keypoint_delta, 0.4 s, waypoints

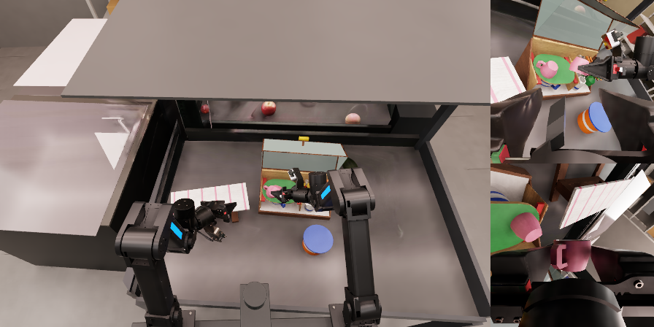R 104 994 548, -79 49 38, -62 -65 -45, 50. L -79 885 447, 69 37 62, 70 -59 -41, 63. Camera 1219, -2 82 57, 100 2 0

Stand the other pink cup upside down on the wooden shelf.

R528533514510472535518516529 L500499498500502501500502499
